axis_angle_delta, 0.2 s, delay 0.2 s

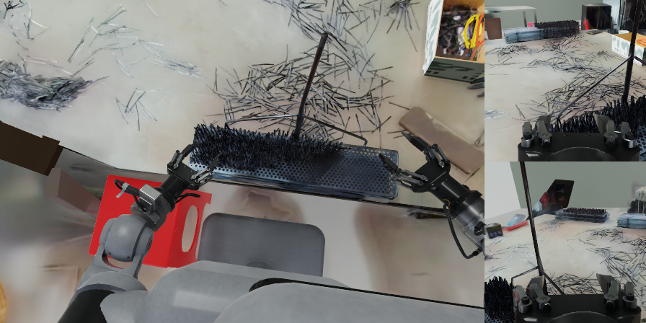R 376 -246 321, 68 67 -29, 67 -73 -11, 75. L 341 176 215, 81 -39 -44, -43 -90 1, 64. Camera 134 22 1039, 22 7 -97, 13 -99 -4

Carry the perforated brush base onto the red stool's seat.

right position: 2.8 2.5 4.2; rotation: 0.32 -0.32 0.89 11.8; gripper: 7.0
left position: 1.5 -5.1 -0.6; rotation: -0.42 -0.69 -0.60 4.2; gripper: 5.5
